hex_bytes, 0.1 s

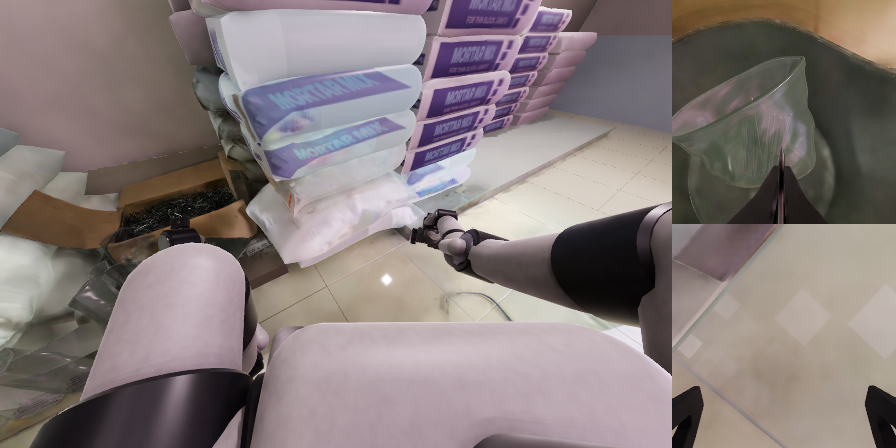R 388 657 526, 11 94 33, 95 0 -30, 89. L -472 527 389, -27 79 55, 91 2 41, 2. Base. Camera 738, 0 71 71, 100 1 0

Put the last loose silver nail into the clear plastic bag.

80080080080080080001D8257F180884183979BFFF800800800
